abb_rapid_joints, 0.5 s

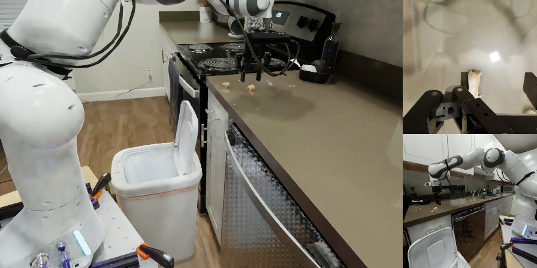R joints 10 41 2 -69 0 109 -55, 727 144 52, -3 1 -100, -92 39 3, 61. Camera -26 -489 359, 55 68 -49, 78 -63 0
MoveAbsJ [9.7,41.1,1.7,-69.1,0.0,109.4,-55.5], vmax, fine, tool0;
g_MoveTo 60.8;

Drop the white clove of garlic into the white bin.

MoveAbsJ [9.7,43.9,1.7,-65.7,-0.3,110.0,-56.6], vmax, fine, tool0;
g_MoveTo 61.1;
